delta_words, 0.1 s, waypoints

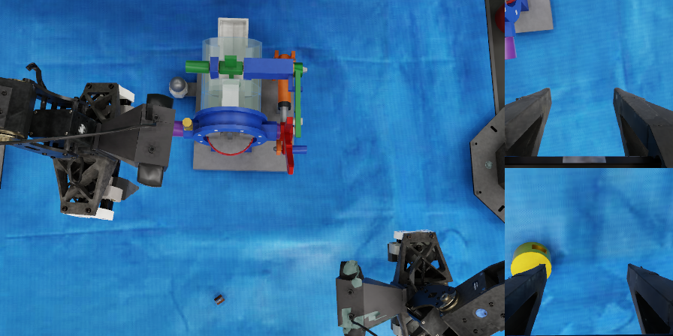R 230 737 -5, -3 98 18, -3 -18 98, 54. L -133 617 131, 33 94 -5, -11 -2 -99, 39. Camera 809, 2 98 21, 100 -2 0

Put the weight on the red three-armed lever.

R right 5 up 3 near 17 tipnear 4 cw 1 tipright 1 open 1 L right 0 tipaway 0
